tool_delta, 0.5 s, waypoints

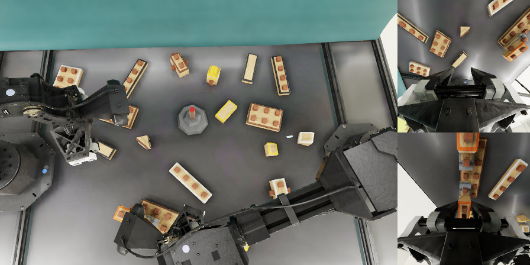R -22 632 -62, 2 100 0, 32 -1 95, 31. L -236 559 164, 2 100 2, 28 1 -96, 50. Camera 704, 1 96 29, 100 -1 0

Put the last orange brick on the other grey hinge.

R499501510500499500469 L500500500500500500501
